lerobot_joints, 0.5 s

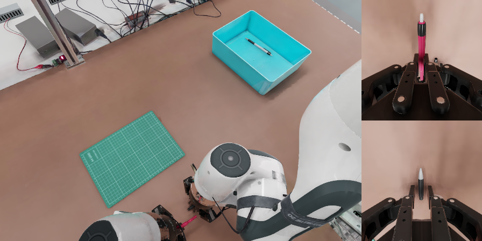R joints 55 20 8 -147 13 175 141, 216 -98 17, 0 17 -98, -100 2 0, 23. L joints -59 21 -13 -134 -41 170 -121, 187 -23 68, -7 -35 -94, 100 -2 -7, 9. Camera 153 -4 764, 39 -26 -88, -55 -84 0
{"right_j1.pos": 55.1, "right_j2.pos": 20.0, "right_j3.pos": 8.0, "right_j4.pos": -147.0, "right_j5.pos": 13.4, "right_j6.pos": 175.3, "right_j7.pos": 141.1, "right_grip.pos": 26, "left_j1.pos": -58.7, "left_j2.pos": 20.8, "left_j3.pos": -12.8, "left_j4.pos": -134.1, "left_j5.pos": -40.5, "left_j6.pos": 170.1, "left_j7.pos": -121.1, "left_grip.pos": 11}

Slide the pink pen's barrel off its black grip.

{"right_j1.pos": 51.4, "right_j2.pos": 5.9, "right_j3.pos": 8.1, "right_j4.pos": -152.7, "right_j5.pos": 14.0, "right_j6.pos": 166.5, "right_j7.pos": 138.0, "right_grip.pos": 26, "left_j1.pos": -69.5, "left_j2.pos": 25.0, "left_j3.pos": -4.3, "left_j4.pos": -128.9, "left_j5.pos": -32.0, "left_j6.pos": 171.7, "left_j7.pos": -132.1, "left_grip.pos": 0}
